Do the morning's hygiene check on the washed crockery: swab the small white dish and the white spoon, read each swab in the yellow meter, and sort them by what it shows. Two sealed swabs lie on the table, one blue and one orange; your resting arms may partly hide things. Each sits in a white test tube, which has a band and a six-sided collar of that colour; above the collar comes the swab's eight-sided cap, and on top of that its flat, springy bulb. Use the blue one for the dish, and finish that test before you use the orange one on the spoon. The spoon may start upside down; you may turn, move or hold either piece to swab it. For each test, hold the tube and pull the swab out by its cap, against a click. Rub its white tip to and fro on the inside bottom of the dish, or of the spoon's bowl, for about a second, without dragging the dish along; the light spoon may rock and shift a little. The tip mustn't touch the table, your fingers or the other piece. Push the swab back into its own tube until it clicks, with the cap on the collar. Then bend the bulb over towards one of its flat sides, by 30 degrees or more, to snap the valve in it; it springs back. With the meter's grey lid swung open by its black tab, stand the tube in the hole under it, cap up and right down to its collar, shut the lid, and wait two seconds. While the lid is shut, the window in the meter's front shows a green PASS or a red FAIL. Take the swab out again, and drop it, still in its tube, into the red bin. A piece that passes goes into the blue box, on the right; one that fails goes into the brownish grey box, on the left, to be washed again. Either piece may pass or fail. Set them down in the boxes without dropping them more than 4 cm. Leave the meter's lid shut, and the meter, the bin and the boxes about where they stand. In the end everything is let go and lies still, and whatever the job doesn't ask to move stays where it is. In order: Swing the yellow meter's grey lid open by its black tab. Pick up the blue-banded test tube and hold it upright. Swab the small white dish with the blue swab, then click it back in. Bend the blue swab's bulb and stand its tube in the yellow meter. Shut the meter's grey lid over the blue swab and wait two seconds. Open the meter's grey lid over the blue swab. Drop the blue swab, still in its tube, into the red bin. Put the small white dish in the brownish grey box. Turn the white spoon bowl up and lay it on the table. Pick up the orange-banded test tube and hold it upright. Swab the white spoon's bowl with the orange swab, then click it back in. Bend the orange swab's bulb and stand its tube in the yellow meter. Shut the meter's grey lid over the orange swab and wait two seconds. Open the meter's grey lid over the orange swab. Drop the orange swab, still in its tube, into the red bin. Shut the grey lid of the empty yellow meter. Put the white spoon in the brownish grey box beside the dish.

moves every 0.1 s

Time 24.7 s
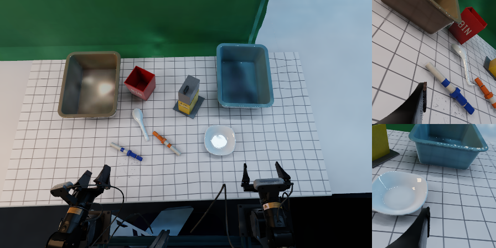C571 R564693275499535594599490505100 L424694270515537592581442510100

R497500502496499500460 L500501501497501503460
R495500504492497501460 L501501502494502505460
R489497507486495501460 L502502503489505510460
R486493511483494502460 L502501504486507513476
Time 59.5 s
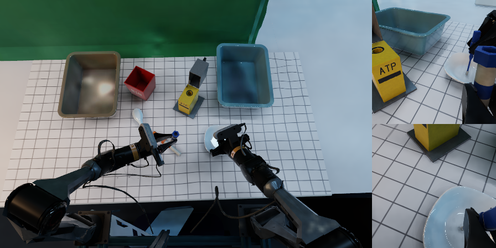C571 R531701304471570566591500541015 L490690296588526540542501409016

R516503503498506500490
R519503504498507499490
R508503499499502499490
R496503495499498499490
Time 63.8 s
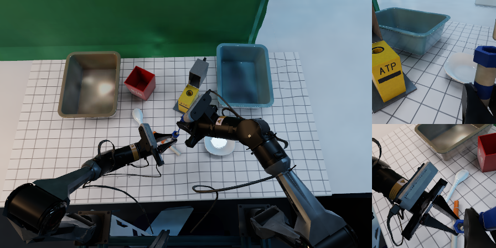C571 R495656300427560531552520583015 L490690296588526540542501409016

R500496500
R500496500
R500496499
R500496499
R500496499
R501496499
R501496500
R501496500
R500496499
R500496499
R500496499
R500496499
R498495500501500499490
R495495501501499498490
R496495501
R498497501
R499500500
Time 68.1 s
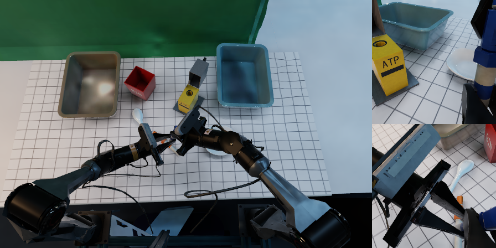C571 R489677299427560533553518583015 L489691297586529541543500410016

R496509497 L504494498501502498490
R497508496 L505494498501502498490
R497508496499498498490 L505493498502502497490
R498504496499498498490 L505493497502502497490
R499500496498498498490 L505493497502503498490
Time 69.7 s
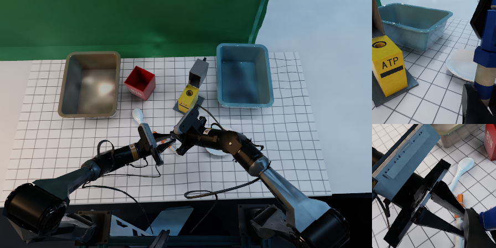C571 R489676299428562532553519583015 L489691297587528541543500410016

R500495498 L504496499
R499496498 L503496499
R499496499 L503497499
R500496499 L503497499
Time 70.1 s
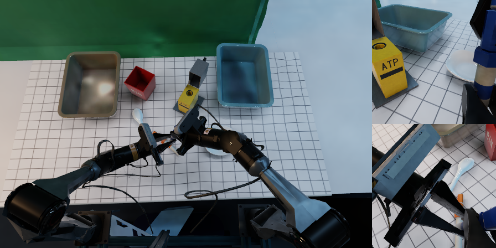C571 R489676299428562532553519583015 L489691297587528541542500409016

R500496499 L503497499
R499497499 L503497499
R499497499 L503497499
R499497499 L502497499
R499497498 L502497499
R499497498 L502497499
R499497499 L502498499
R499497499 L502498499
R500497499 L502498499
R500497499 L502498499
R499498499 L502498499
R499498499 L502498499
R499498499500500501514 L502498499
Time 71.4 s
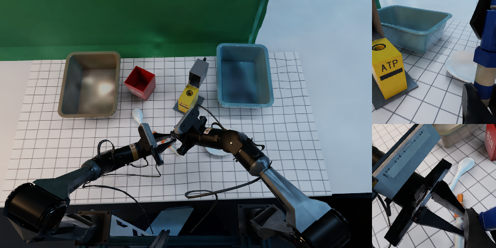C571 R489676299428562532553519583016 L489690297587527541542500409016

R499498499500500501513 L501498499
R499498499500499500509
R499498499 L494506504498497502490
R499498499 L492509506497496503490
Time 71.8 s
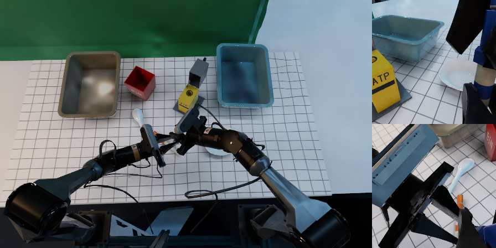C571 R489675299428562532553519583027 L492688295590523538538502408016

R499499498 L491509506497496504490
R501492499 L490509507497496503490
R503484500 L490510507496496503490
R504479500 L490510507497496504490
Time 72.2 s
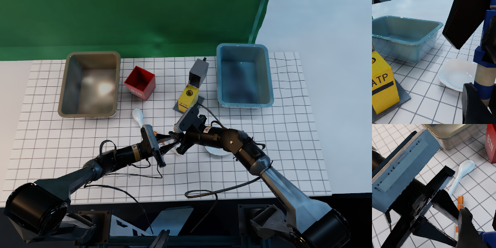C571 R489673299428562531552519584027 L493687294590523537537502407016

R506476500 L490510508497495504490
R506482500 L490510508497495504490
R505489500 L490510508496495504490
R504495500 L490510508496495504490
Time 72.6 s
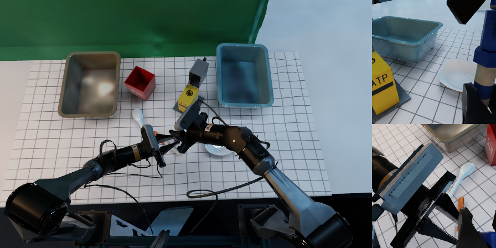C571 R489669299428562530551519584027 L493687294590522537537502407016

R503497500 L489510508496495504490
R503496501 L489511508496495504490
R503496501 L489511508496495504490
R503496501 L489511508496495504490
R503496501 L489511508496495504490
R502496501 L489511508496495504490
R502497500 L491510506497496503490
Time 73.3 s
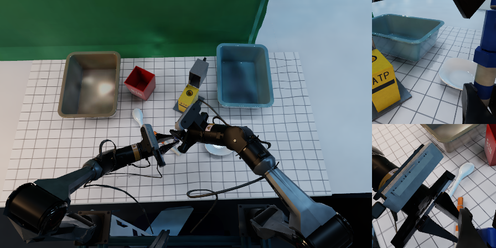C571 R490668299428562530551519584027 L492688295589524538539502408016

R501498500 L493508505498496503490
L495506502498498502490
L496505501
L496504501
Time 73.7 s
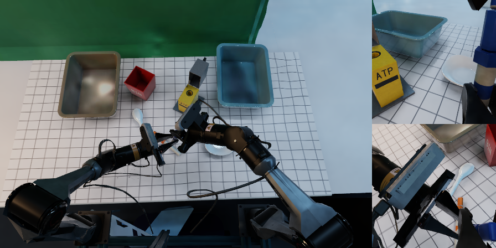C571 R490668299428562530551519584027 L491689296589525539540501408016

L497504500
L497504500
L497504500
L497504500
L497504500
L497504500
L497503500
L498502501
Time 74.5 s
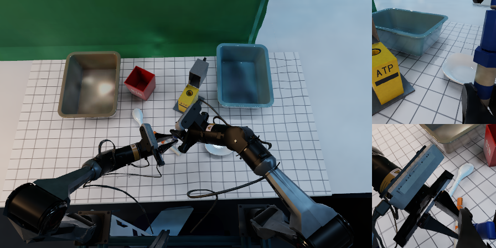C571 R490668299428562531551519584027 L491689296588526539540501408016

L498501501
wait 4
R501505499500501502500
R501510499501501503500
R501513499501501503500
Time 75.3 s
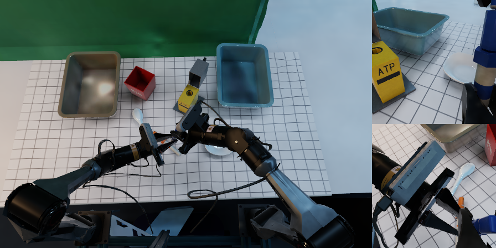C571 R490669298427561530551520584027 L490690296588527539541501409016

R501510501
R500508502
R500508502
R499510501
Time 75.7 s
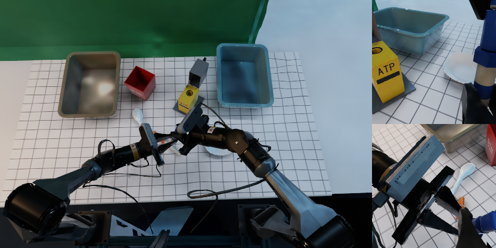C571 R490671298426559531551519584027 L490690296588527539541501409016

R498512501
R498512500
R498510500
R499509501
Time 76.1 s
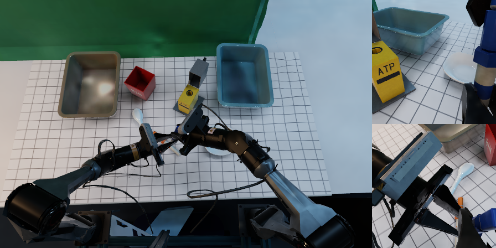C571 R491672298426559532552519584027 L490690296588527539541501409016

R499507501
R499508500
R499508500
R498508500
R499507501
R499507500
R499507500
R499507500
R499507500
R499507501
R498506500
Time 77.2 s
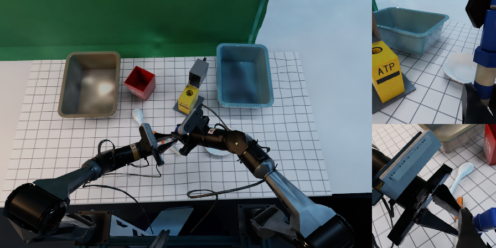C571 R491673299426559533552519583027 L490690296588527539541501409016

R498505500
R499505500
R499505500
R499505500
R499505500
R499505500
R499505501
R499505501
R499505500
R499504500
R499504501
R499504501
R499504500499500500473
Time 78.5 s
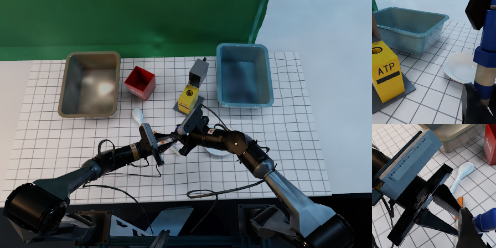C571 R490673298426559533552519583021 L490690296588527539541501409016

R499504500499500500473
R499504500499500500485
R499504501499500500485
R499504500499500500485
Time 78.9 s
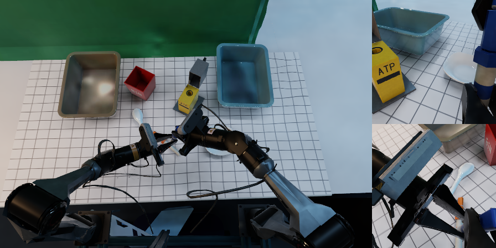C571 R490673298426558533552519583015 L490690296588527539541501409016

R499505500
R499504500
R499508500
R498512500
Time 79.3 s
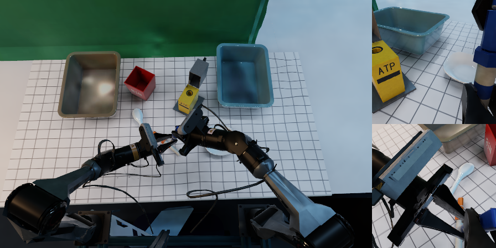C571 R490673298425558533552519583015 L490690296588527539541501409016

R497514500
R497515499
R497515499 L502498499
R497517498 L502497499
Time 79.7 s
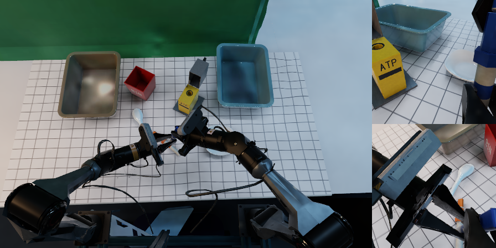C571 R490675299425557534552520583015 L489691296587529540542500409016

R497518498 L502496500
R497516498498499498490 L503495500
R498514497499498497490 L503494499502501497490
R498514497499498497490 L504493499502501497490
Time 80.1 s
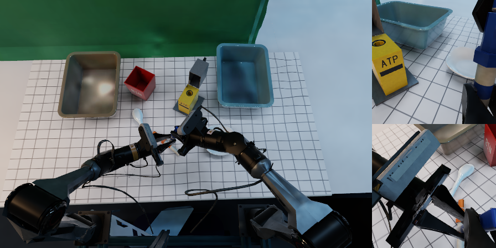C571 R489675299425556534553520583015 L489692296586530541542501409016

R498514497498498497490 L504493499502501497490
R499513497498498497490 L505492499501501497490
R499513497498498497490 L505492499501501497490
R499513497498498497490 L505492499501501497490
R499513497498498497490 L505492499502501497490
R499513497498498497490 L505492499502501497490
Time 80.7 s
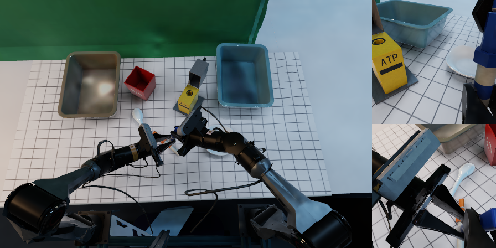C571 R489676299425557534553521583015 L488692296586530541542500409016

R499511497 L505491499502501496490
R499509498 L506490500502502496490
R500508498 L506489500502502496490
R500507498 L506488500503502496490
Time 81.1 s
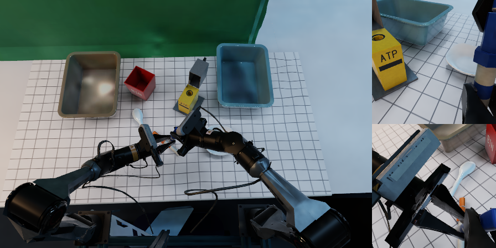C571 R489677299425557533553521582015 L488693296586531540543499410016

R500506498 L506487500503502496490
R500506498 L506487500503502496490
R500505498 L506487500503502496490
R501503498 L506487500503502496490
R501501498 L506487500503502496490
R502499499 L506487501504502496490
R503496500 L506487501504502496490
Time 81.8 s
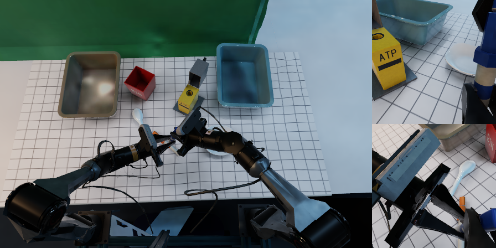C571 R489677299425558533553521582015 L488693296586531540543499410016

R503494500 L506487501504502496490
R502494499 L506487501504501496490
R502493499 L506488501504501496490
R502494499 L505488501504501496490
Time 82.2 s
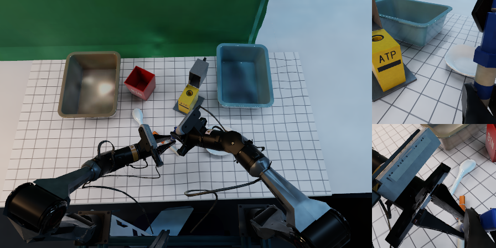C571 R489677299426559532553521582015 L489693296586531540543499409016

R502494499 L505488501503501497490
R502494499 L505488501503501497490
R502494499 L505489501503501496490
R502494499 L505489501503501497490
R502494499 L505489501503501497490
R502494499 L505489501503501496490
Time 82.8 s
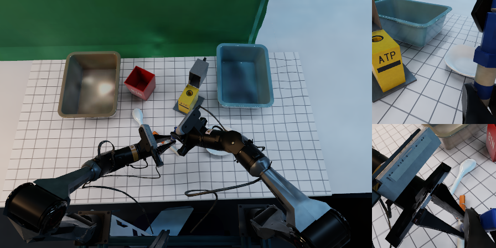C571 R489677299426559532552521583015 L489693296586530540542499409016

R501495500 L505489502503501497490
R501495500 L504489502503501497490
R501496500 L504489502503501497490
R501496500 L504489502503501497490
R501496501 L504489503503501497490
R501496501 L504489503503501497490
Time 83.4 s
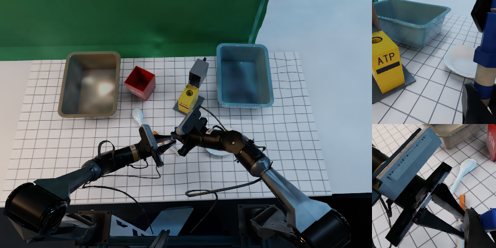C571 R489676298426560531552521583015 L489693296587530540542499409016

R500496500 L503490502503501497490
R500496500 L503490502502500497490
R500496500 L503490502502500497490
R500496500 L503491502502501497490
R500497501 L503491502502501497490
R500497501 L503491502503500497490
R500497501 L503491502503500497490
R500497501 L503491502502501497490
R500497500 L503491502502500497490
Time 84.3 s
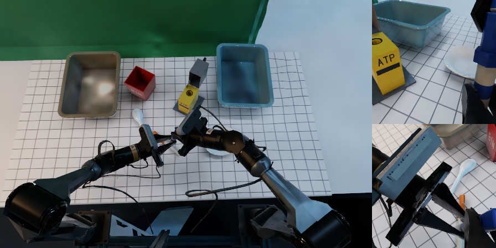C571 R490676298426560531552520583015 L489692296587530540542500409016

R500497500 L503491502502500497490
R500497501 L503491502502501497490
R500497501 L503491502502500497490
R500497500501501501514 L503491502502500497490
R500497501501501501513 L503491502502500497490
R500497501501501501510 L503491502502500497490
R499497501 L502495502
